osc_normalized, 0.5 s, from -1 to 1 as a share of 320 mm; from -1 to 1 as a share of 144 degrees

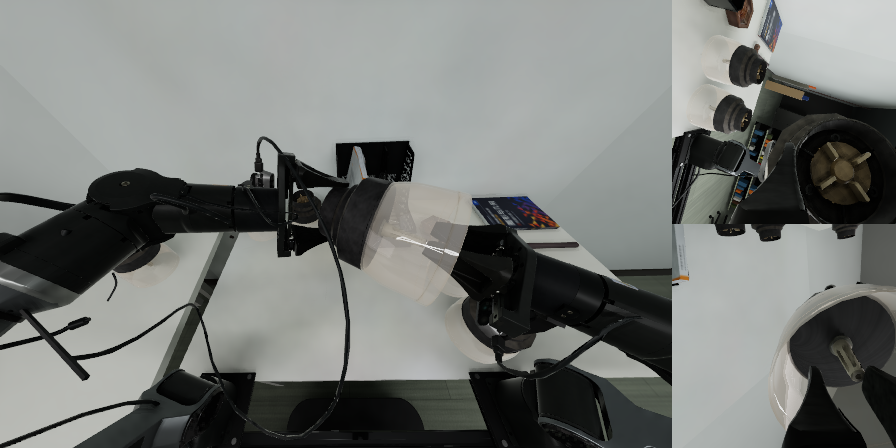R 144 -81 349, 55 84 1, -83 54 13, 35. L 205 49 352, 24 -93 -26, 32 -18 93, 73. Camera 1 40 539, 68 3 -73, 0 -100 -3

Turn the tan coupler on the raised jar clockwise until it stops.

[0.001, -0.005, 0.002, 0.003, 0.000, -0.002, 1.00, 0.021, -0.039, -0.002, 0.000, -0.001, -0.014, -0.15]
